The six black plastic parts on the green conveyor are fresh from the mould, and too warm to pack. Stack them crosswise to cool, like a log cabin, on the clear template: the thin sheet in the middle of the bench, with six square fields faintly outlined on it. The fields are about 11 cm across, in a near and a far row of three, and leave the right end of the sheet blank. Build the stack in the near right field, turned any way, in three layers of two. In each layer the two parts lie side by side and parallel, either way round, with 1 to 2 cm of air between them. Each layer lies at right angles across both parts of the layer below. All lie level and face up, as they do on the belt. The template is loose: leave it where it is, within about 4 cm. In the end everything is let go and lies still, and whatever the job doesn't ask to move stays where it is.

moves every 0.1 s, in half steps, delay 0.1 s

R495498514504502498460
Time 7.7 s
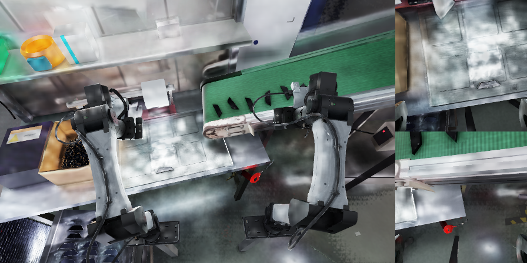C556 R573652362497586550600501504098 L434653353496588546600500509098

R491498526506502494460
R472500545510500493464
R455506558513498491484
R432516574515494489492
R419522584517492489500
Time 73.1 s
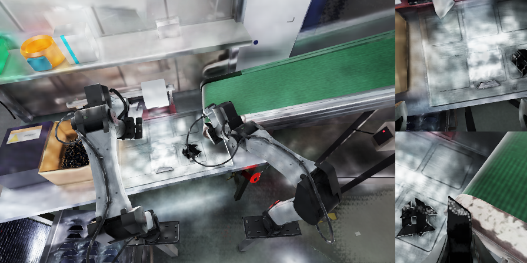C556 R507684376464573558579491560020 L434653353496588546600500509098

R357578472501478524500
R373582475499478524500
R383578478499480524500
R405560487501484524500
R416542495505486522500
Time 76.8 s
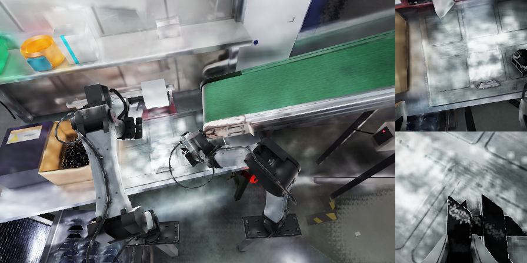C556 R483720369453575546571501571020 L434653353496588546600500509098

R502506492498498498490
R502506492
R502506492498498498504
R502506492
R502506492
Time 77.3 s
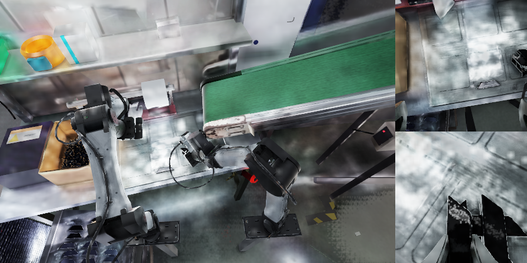C556 R483720369453575546571501571020 L434653353496588546600500509098

R502506494498498498490
R502506494
R504504496498500498504
R504504496
R502502498
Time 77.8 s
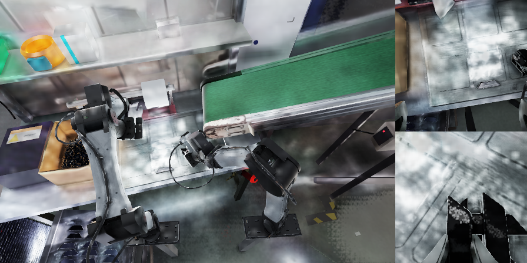C556 R483721368453576546570501571020 L434653353496588546600500509098

R500500498500500500490
hold
R500498500502500500504
hold
hold
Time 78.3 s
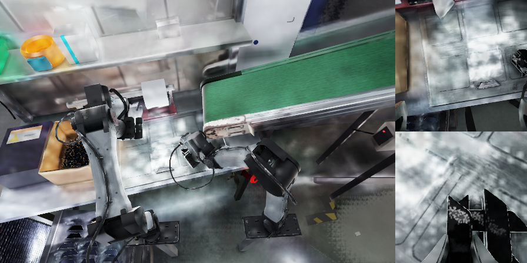C556 R483721368453576545570501571020 L434653353496588546600500509098

R498496504502500502490
R498496504
R500502502500500500504
R500510502
R500514500498500498500
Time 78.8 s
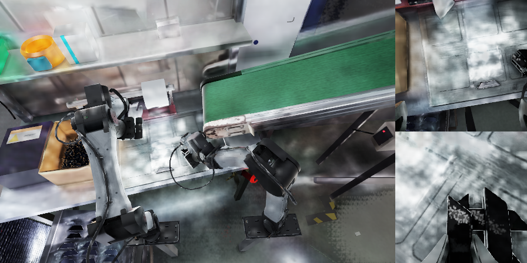C556 R483722368453576545570501571020 L434653353496588546600500509098

R502518500498500498490
R502516500498500498514
R500512502498500498509
R498500504500500500505
R496490506502500502500
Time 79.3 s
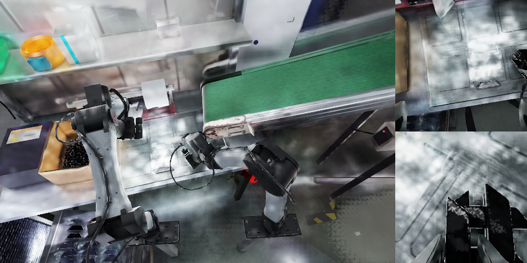C556 R484723367454577544570501571030 L434653353496588546600500509098

R491454510509500511500
R487418513515500517500
R504404496511500513500
R523404479506500506500
R544420458502500502522
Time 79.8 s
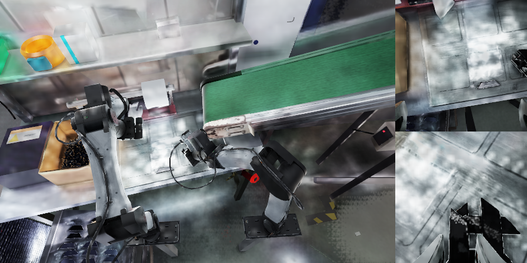C556 R483713368450572548570501571029 L434653353496588546600500509098

R559440443498500498522
R555460447498500498512
R542466458
R525484475
R515496485
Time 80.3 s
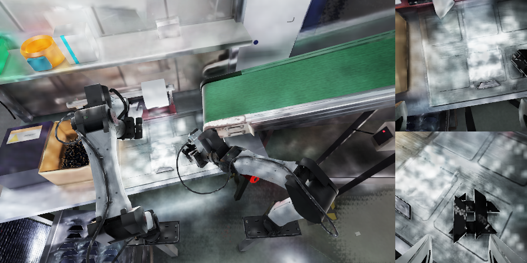C556 R491700360448569550570501572050 L434653353496588546600500509098

R510504493
R508504494
R506500496
R506500498
R504496498
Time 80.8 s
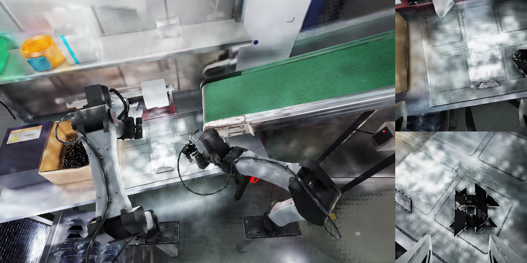C556 R492701359449571549570501572050 L434653353496588546600500509098

R502496500
R502496500
hold
hold
hold
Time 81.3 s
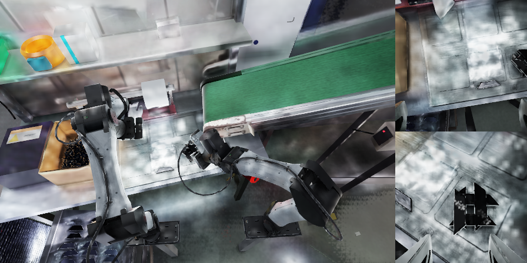C556 R493700358449571549570501572050 L434653353496588546600500509098

hold
hold
hold
hold
hold
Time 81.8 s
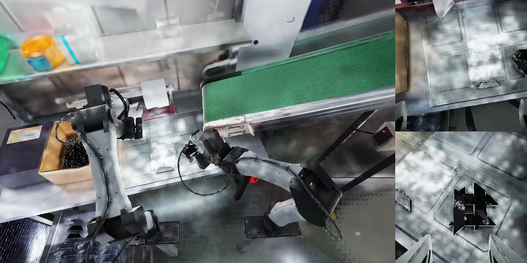C556 R493700358449571549570501571050 L434653353496588546600500509098

hold
hold
hold
hold
hold
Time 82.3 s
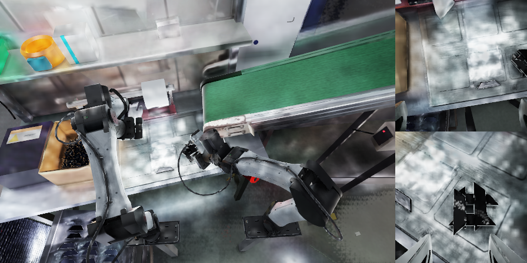C556 R493700358449571549570501571050 L434653353496588546600500509098

done
